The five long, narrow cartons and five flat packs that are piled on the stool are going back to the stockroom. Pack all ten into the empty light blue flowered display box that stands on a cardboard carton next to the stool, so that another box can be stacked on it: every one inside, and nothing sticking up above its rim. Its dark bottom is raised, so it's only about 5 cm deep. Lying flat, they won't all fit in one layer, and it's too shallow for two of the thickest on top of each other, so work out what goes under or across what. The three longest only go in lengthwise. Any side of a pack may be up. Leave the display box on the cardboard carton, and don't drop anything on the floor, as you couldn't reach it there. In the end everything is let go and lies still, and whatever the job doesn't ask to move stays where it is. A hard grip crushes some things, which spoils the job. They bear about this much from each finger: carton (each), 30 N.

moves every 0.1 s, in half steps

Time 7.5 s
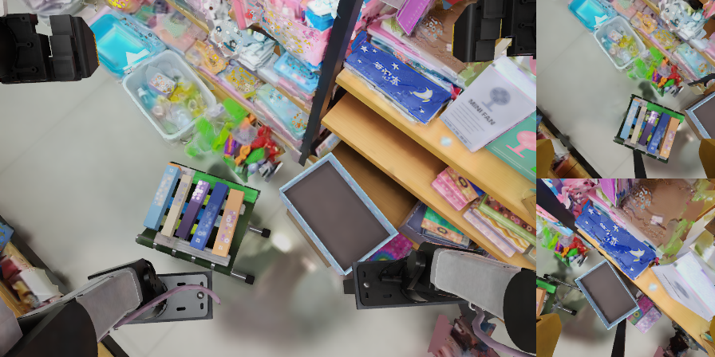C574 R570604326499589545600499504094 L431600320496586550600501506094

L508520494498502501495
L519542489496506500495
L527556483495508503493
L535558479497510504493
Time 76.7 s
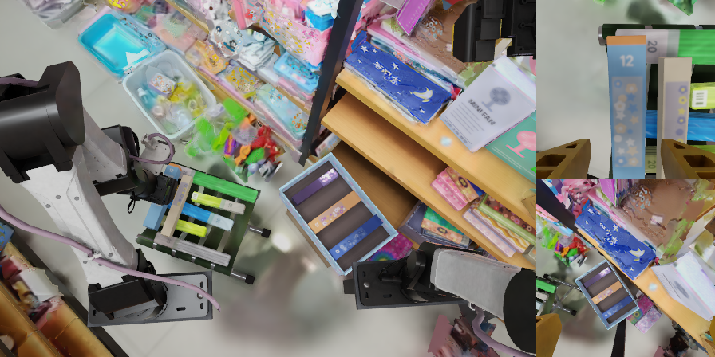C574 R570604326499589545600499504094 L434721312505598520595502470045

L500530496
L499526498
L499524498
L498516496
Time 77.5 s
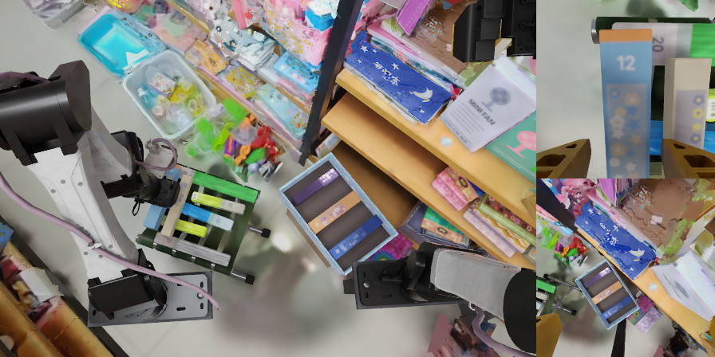C574 R570604326499589545600499504094 L434727312505598520595501470045

L500510496
L500514496
L500514496
L500508496
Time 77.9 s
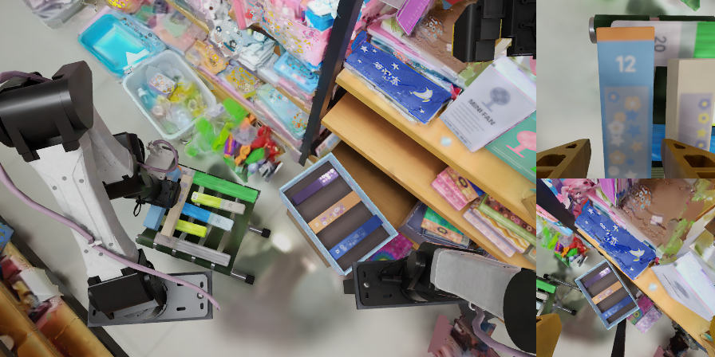C574 R570604326499589545600499504094 L434729312505598520595501470045

L500504496
hold
L500502496
L500502496
L500502496
L500500496
hold
L499500498500500500495
L499500498500500500495
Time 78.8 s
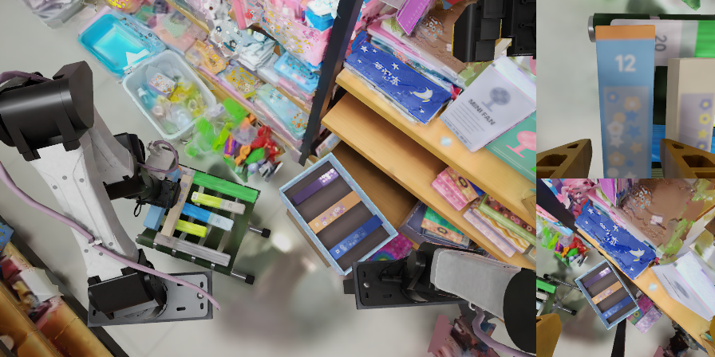C574 R570604326499589545600499504094 L434729312505598520595501470042

L501500497500500500493
L500500496500500500493
L500500496498500501493
L502500495498500501493
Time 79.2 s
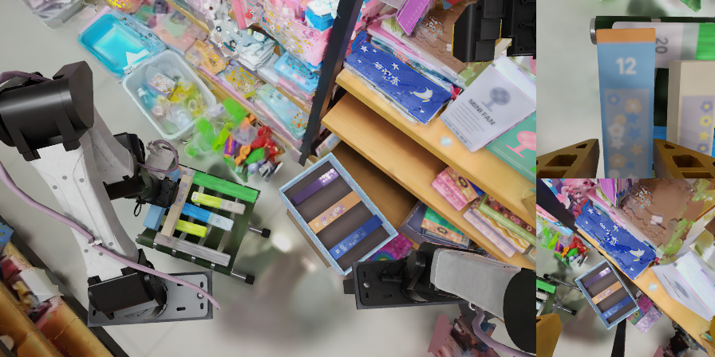C574 R570604326499589545600499504094 L434729313505598520595502470032

L501500493498500501493
L499500494498500501493
L500500496498500501493
L502500495498500501495
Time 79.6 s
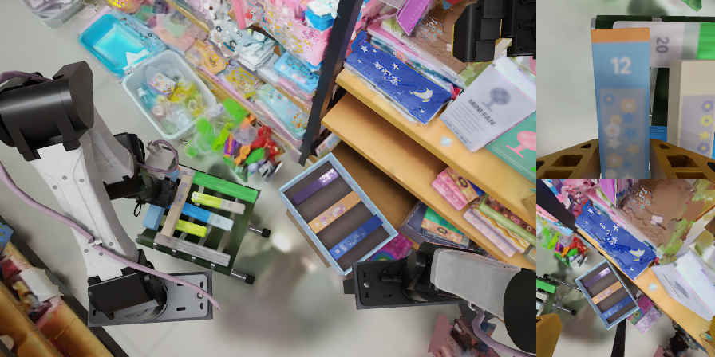C574 R570604326499589545600499504094 L433729313504598520595502470028

L502500495498500501495
L497478508504500500506
L493456523510500502500
L497436528510500502500
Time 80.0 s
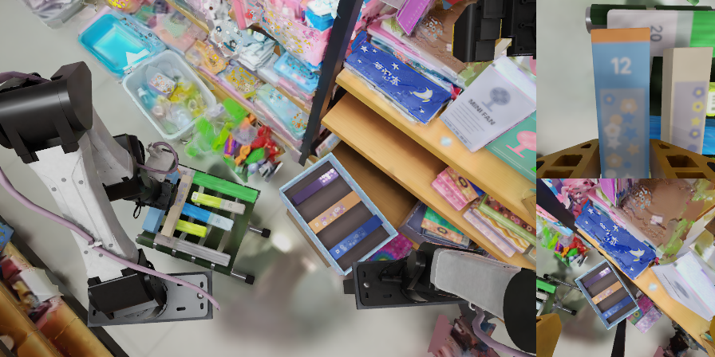C574 R570604326499589545600499504094 L434727311504598519596501471028

L501424535512500503500
L526430528512502501500
L554442517511504499500
L576460507507508497500
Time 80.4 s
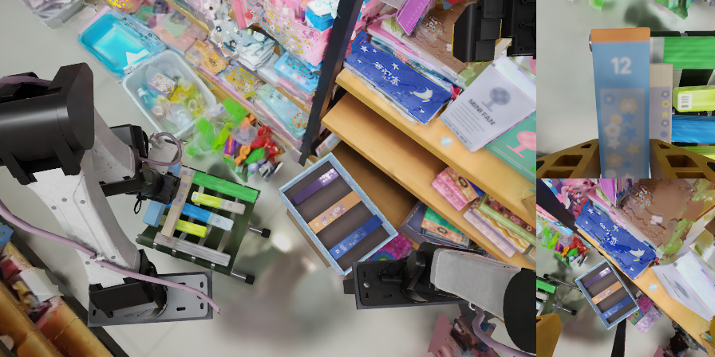C574 R570604326499589545600499504094 L439718312504598522595503468028

L582470501506508495500
L554480506505502497500
L554482508507502497500
L563482512509504496500
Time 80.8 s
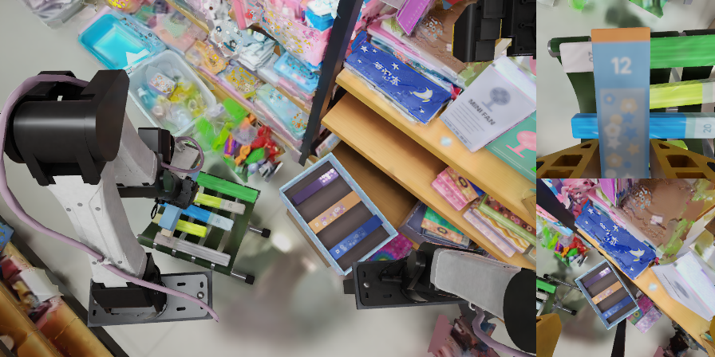C574 R570604326499589545600499504094 L449716309506598520593502463028

L582482510509508496500
L588484510509508496500
L586486509509506496500
L586488509508504494500
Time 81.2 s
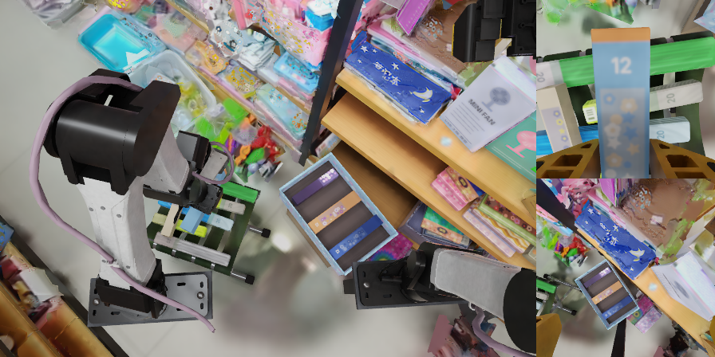C574 R570604326499589545600499504094 L464716307509598519589501454028

L583490508508502494500
L587490510508504494500
L590492513508504494500
L592494517508504494500
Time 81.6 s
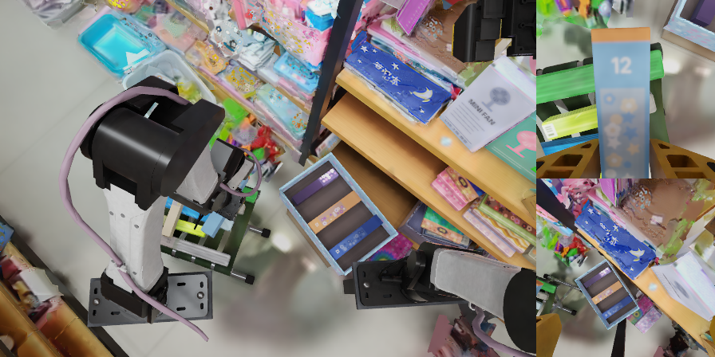C574 R570604326499589545600499504094 L477716305512597520586500449028

L592496512506504495500
L588500505505504497500
L588500505505506497500
L592498508506506495500
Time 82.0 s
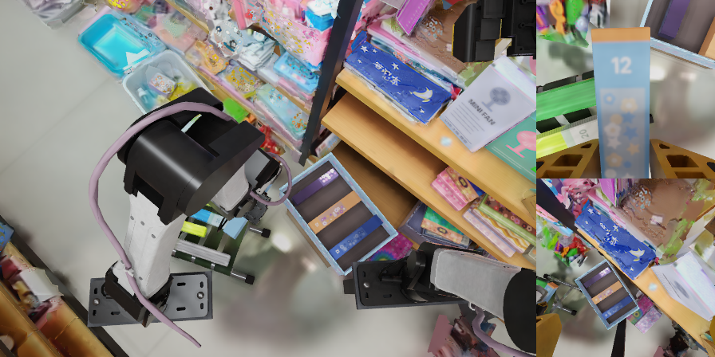C574 R570604326499589545600499504094 L490716303514597521582501443028

L593496510506506495500
L595494509506506495500
L596494508506508495500
L598494507508508494500
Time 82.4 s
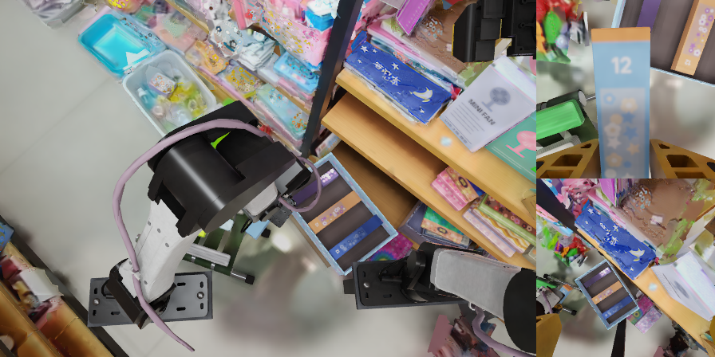C574 R570604326499589545600499504094 L504717302516596521579501438028

L598494507508508494500
L597494505506508495500
L599494505506508495500
L602496505506510493500
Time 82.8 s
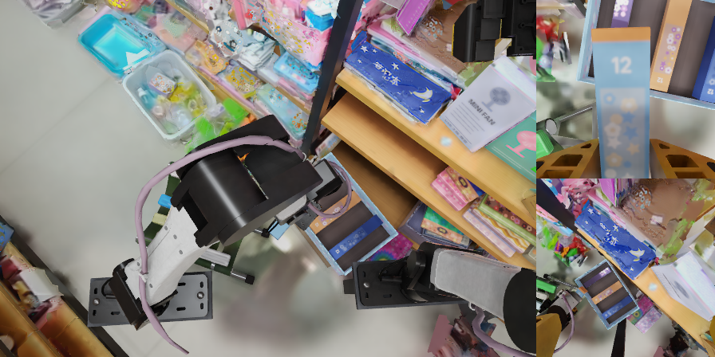C574 R570604326499589545600499504094 L517717301518596521575501433028

L601498504506510493500
L600502502506510493500
L599506500506510495500
L599510500506512495500
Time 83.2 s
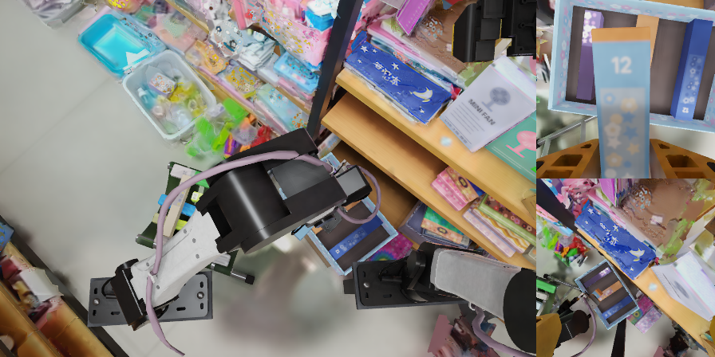C574 R570604326499589545600499504094 L531719300521596521570501429028

L598518501506512495500
L596524502507512492500
L584532501506512493500
L575536500506512495500
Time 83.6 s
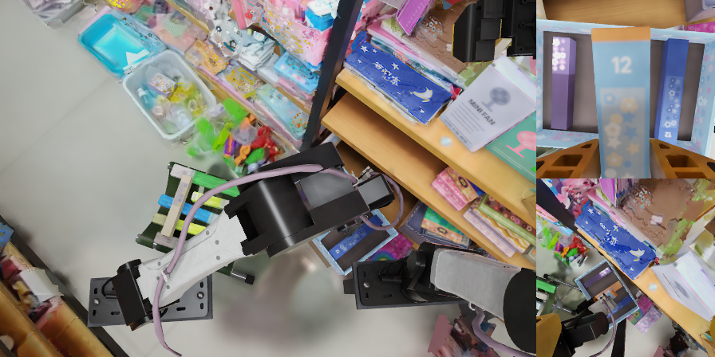C574 R570604326499589545600499504094 L543725299523595521566501425028

L563538502506510495500
L554538501506510495500
L544534504506512495500
L540530506506512493500
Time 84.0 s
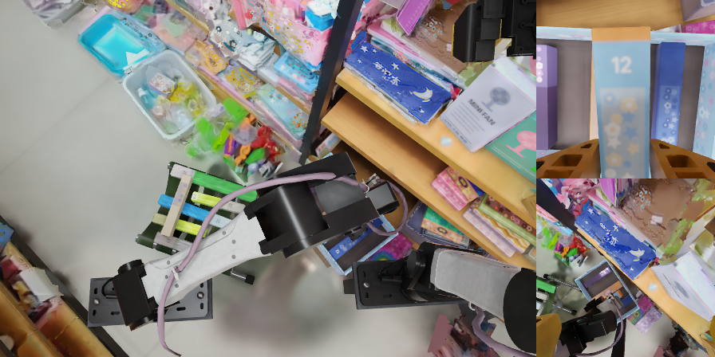C574 R570604326499589545600499504094 L548733298524595521563501423028

L536524507506512493500
L534520506506510493500
L531510505504510494500
L530500504504508494500
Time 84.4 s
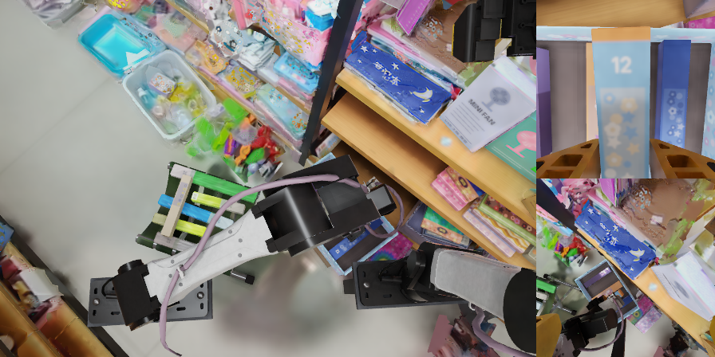C574 R570604326499589545600499504094 L548738298524595521561502421028

L531492505504506494500
L533490504503506492500
L531490505504506494500
L531490505504506494500
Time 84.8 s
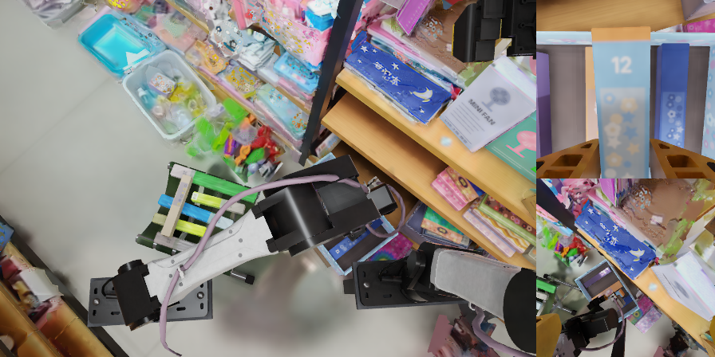C574 R570604326499589545600499504094 L549738299526594522561502421028

L525492502504506494500
L513504499
L504514498
L499516498
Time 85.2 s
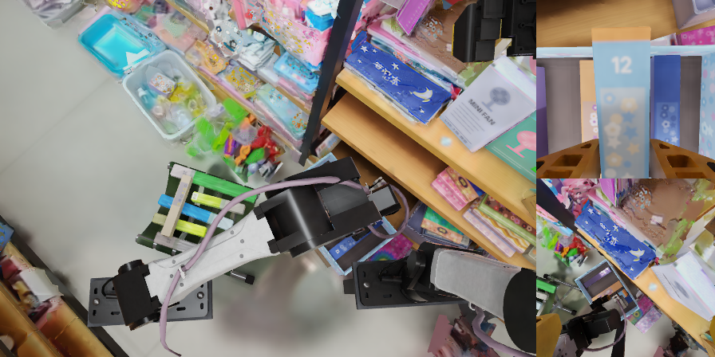C574 R570604326499589545600499504094 L552738299528593522559502419028

L500516500
L503514501
L505512502
L503512501
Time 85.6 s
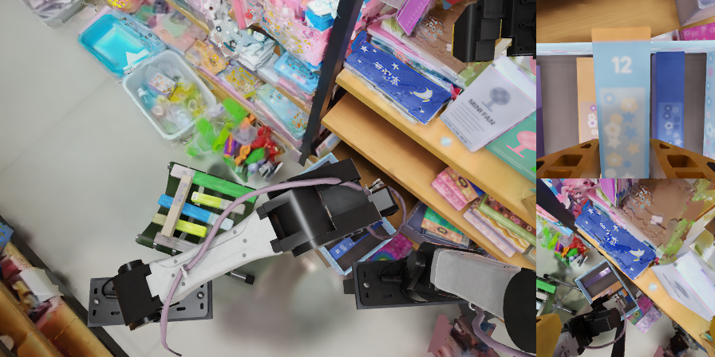C574 R570604326499589545600499504094 L552741299528593522559502419028

L503508501
L503504501
hold
hold
hold
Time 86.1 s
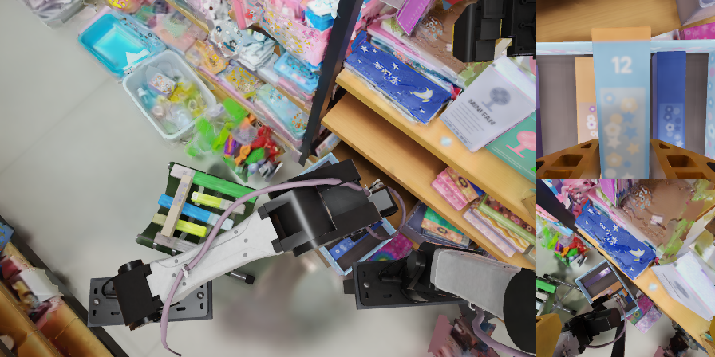C574 R570604326499589545600499504094 L552741299528593522559502419028

hold
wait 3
L499506498
L499512498
L494520496
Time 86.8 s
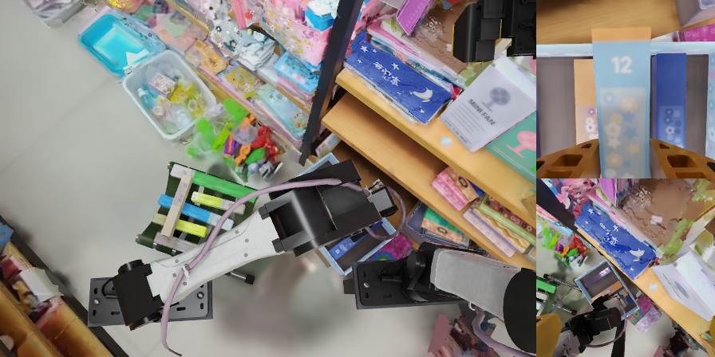C574 R570604326499589545600499504094 L552743299528593523559502419028

L491522495
L491524495
L491524495
L493524494
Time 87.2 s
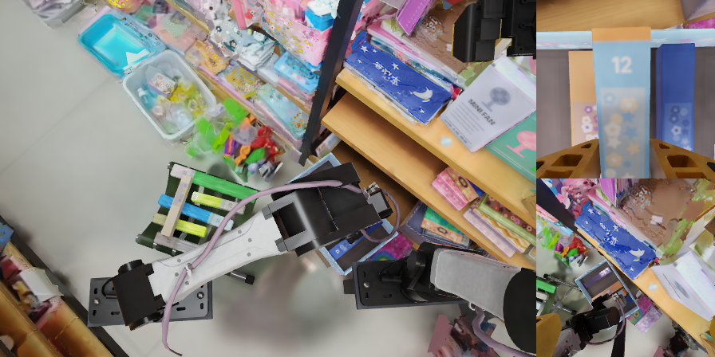C574 R570604326499589545600499504094 L550747298528593523559502419028

L493526494
L496526497497500504500
L499528498495500504500
L500528500492500511500
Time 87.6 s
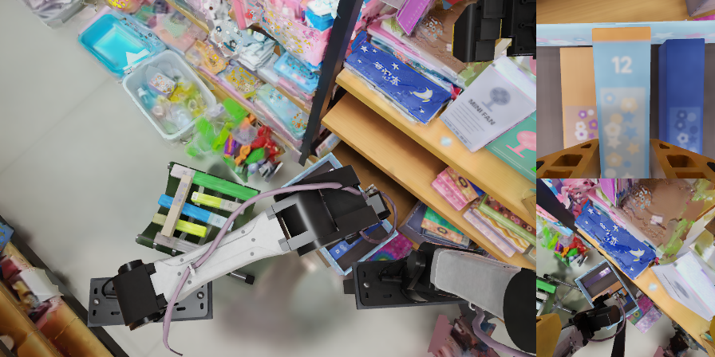C574 R570604326499589545600499504094 L551751299527594522559502419028

L500530500490500516500
L502526504489500514500
L500522504492500511500
L499518503493500508500
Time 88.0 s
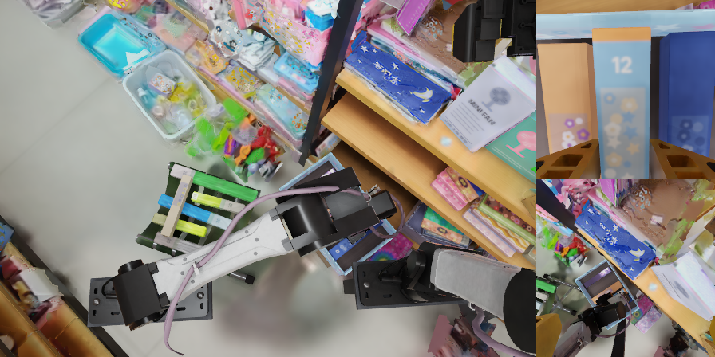C574 R570604326499589545600499504094 L552755298520596517558502419028

L495516504494498507500
L494518505496498506500
L491514504495498504500
L491512504
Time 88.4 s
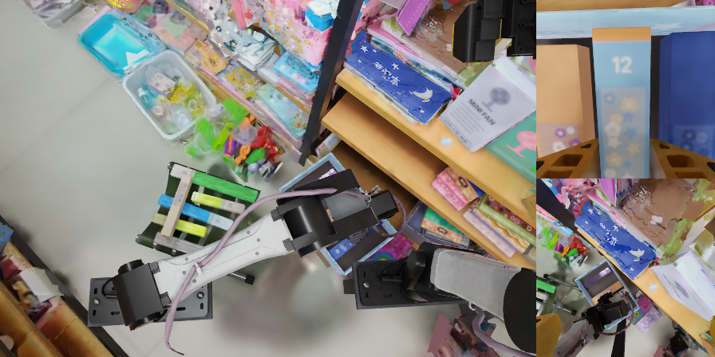C574 R570604326499589545600499504094 L553758298519597516558502418028

L491510504
L490508507
L487508506
L489506505
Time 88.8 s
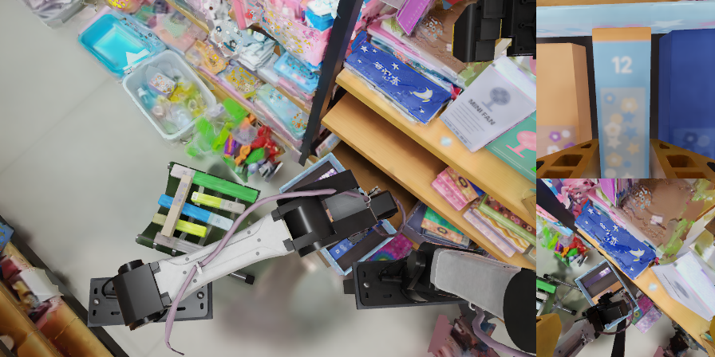C574 R570604326499589545600499504094 L553759298519597515558502418028

L490504507
L490502507
L490502507
L487502506
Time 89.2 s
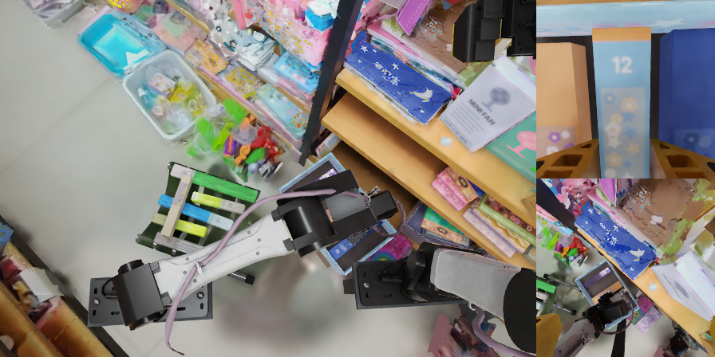C574 R570604326499589545600499504094 L553759298518597515558502418028

L490502507
L491502504
L495500503
hold
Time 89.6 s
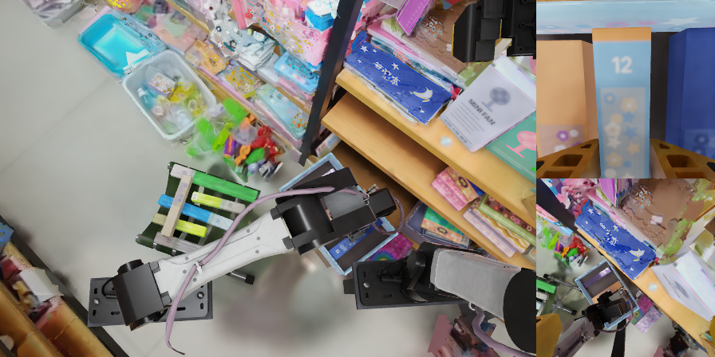C574 R570604326499589545600499504094 L552759299518597515559502419028

hold
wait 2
L499500498501500502514
L499500498501500502507
hold
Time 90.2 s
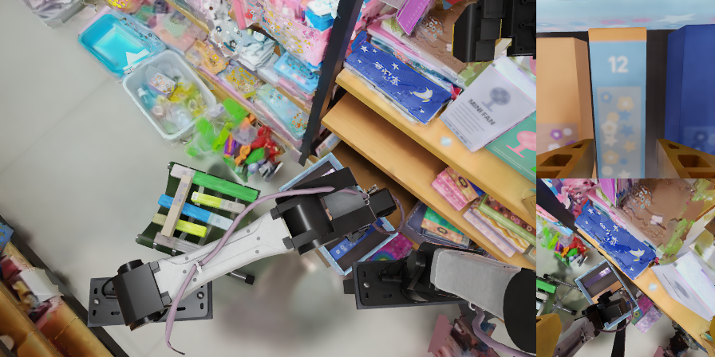C574 R570604326499589545600499504094 L552759298518598513558501419037

hold
hold
hold
hold
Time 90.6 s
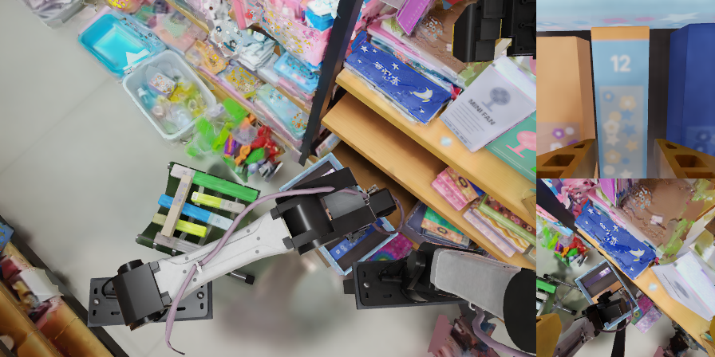C574 R570604326499589545600499504094 L552759299517598514558501419036

L519468507502500495500
L535436514504500489500
L533416513505500491500
L533398513504500489500
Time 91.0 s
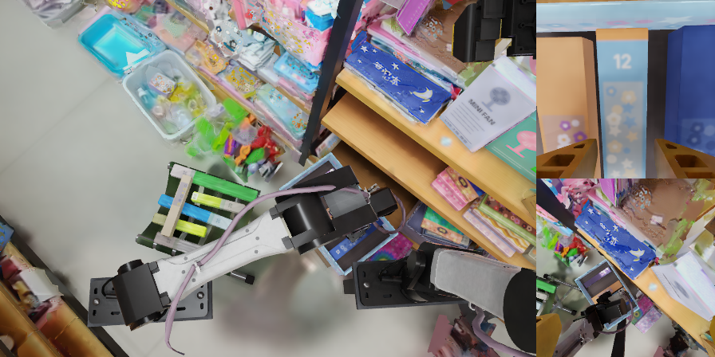C574 R570604326499589545600499504094 L552755299517597514558502419036

L526376512504496489504
L511364508503490492500
L487358506500484496500
L470356507500480496500
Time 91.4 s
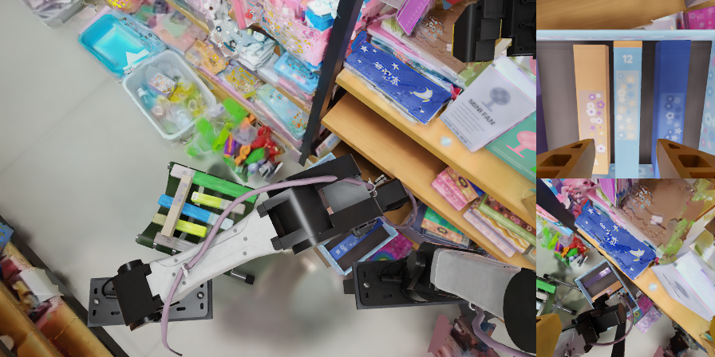C574 R570604326499589545600499504094 L550737299517597515561502421039

L444366508500476496500
L426376512501474497500
L418404514501474497500
L422424512501478497500
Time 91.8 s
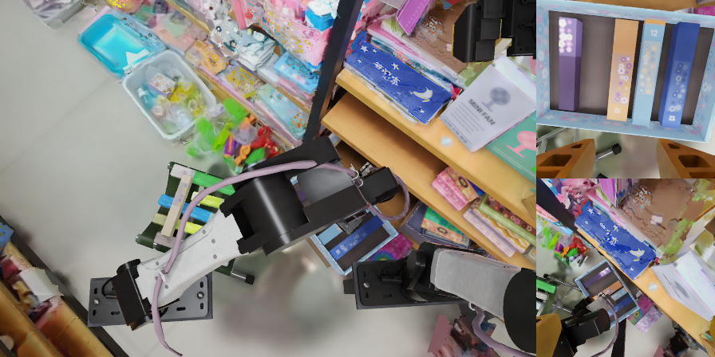C574 R570604326499589545600499504094 L538721299513598516569503428039

L449448508501484497500
L453456509500486496500
L447454509502486495500
L430454511502484495500
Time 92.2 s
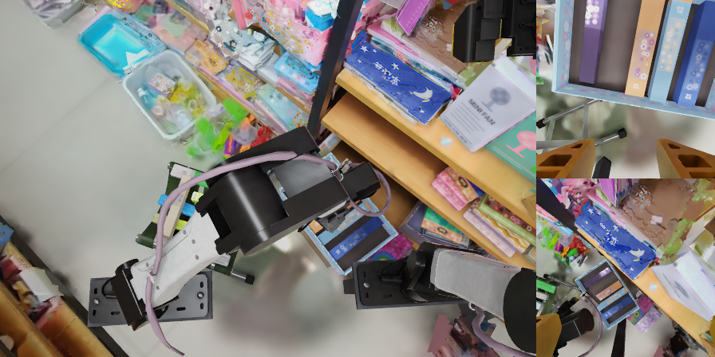C574 R570604326499589545600499504094 L527716299510598516573503432039

L429454513502484495500
L426458512502484495500
L425462510502484495500
L425466510503486492500
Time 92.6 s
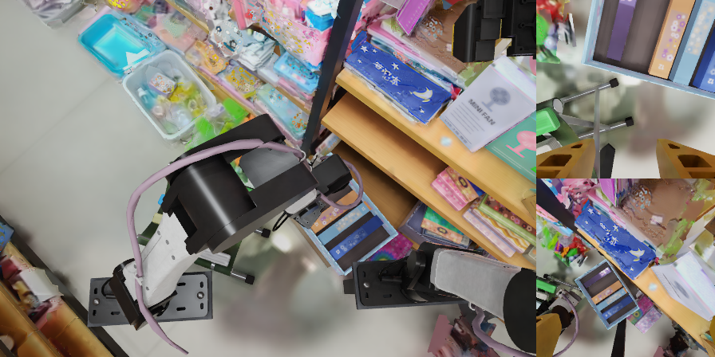C574 R570604326499589545600499504094 L513712300508598517579504439039

L425470510503486492500
L424474507502488495500
L425476504502490495500
L426480506502492495500
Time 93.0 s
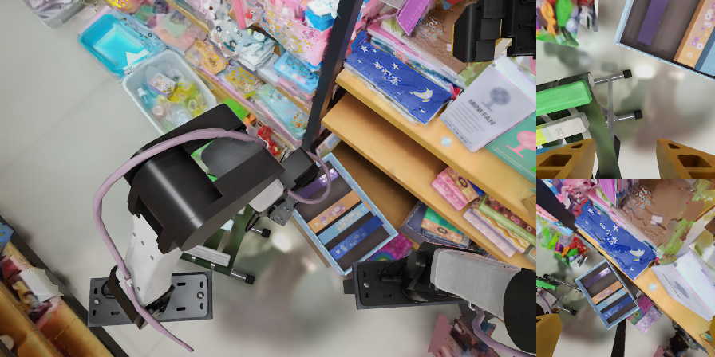C574 R570604326499589545600499504094 L499710301507598518584504446039

L426482506502492495500
L425484504502492495500
L426486502501492493500
L426488502499494494500
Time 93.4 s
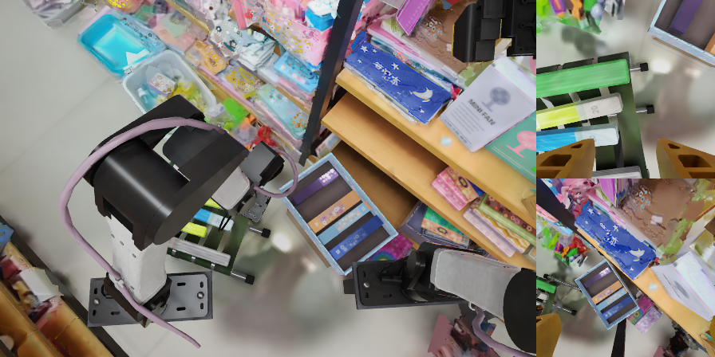C574 R570604326499589545600499504094 L484709302505598519588505453039

L426490502499494494500
L428490503501496493500
L428490501502496495500
L428492501502496495500
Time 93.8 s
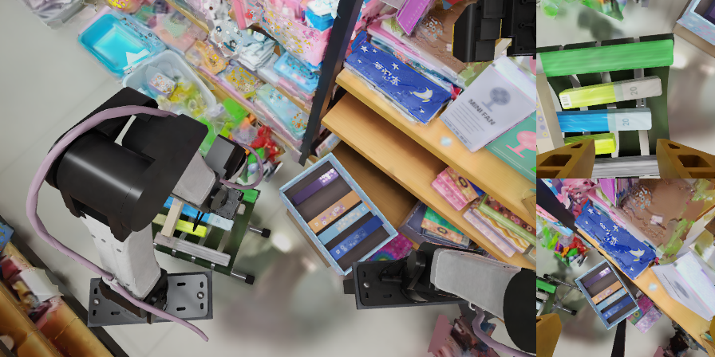C574 R570604326499589545600499504094 L470709303503598518592505460039

L428494503504496494500
L430494502504498494500
L430496502502498495500
L435498502504500494500
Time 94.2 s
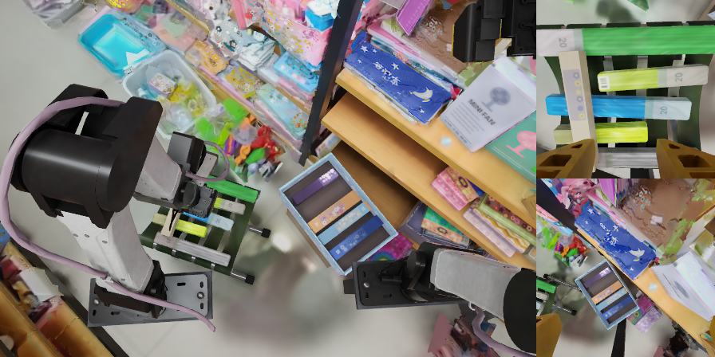C574 R570604326499589545600499504094 L456710304502598518595504468039

L440500504504500494500
L448506498502502495500
L455512494500504496500
L465516492499504494500
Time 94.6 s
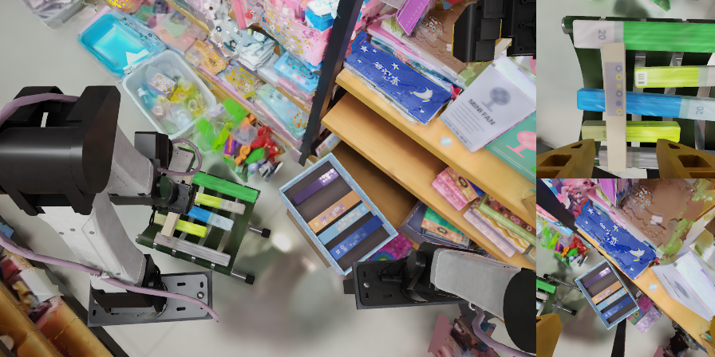C574 R570604326499589545600499504094 L446711305501598519596504472039

L473518495501504493500
L485520500502504495500
L495522503502502495500
L503514505504502494500
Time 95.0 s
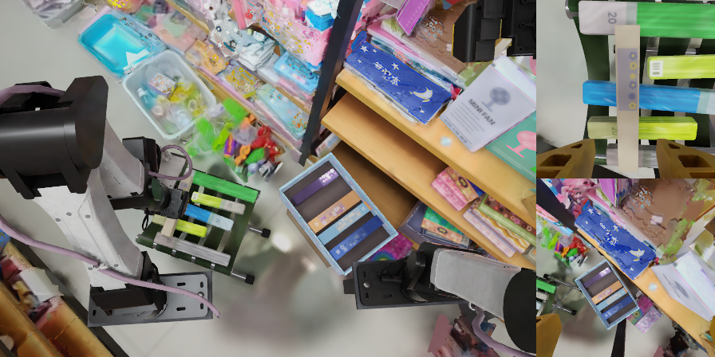C574 R570604326499589545600499504094 L442715303501598517596504472039

L504504509506502493500
L505498511506502493500
L507496510504502494500
L507496510505500496500
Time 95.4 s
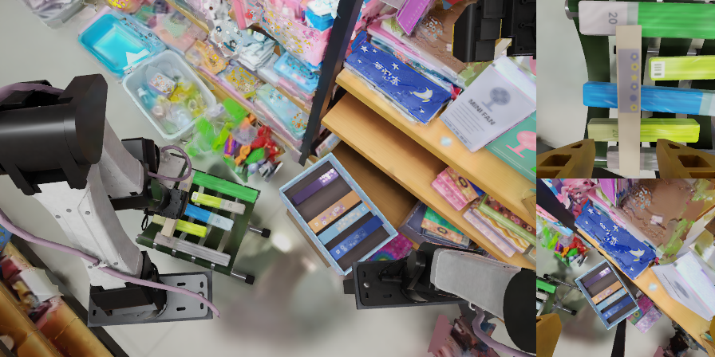C574 R570604326499589545600499504094 L442716303502598518596503472039

L507496510505500496500
L505498506
L504504505
L504512503
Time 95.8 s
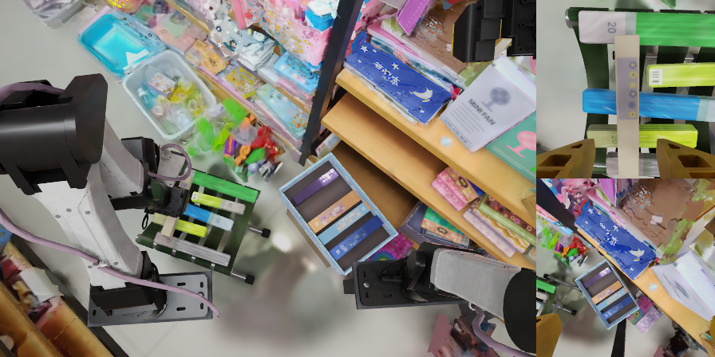C574 R570604326499589545600499504094 L442716305503598520596503472039

L502514499
L501514497
L499514503
L499516503
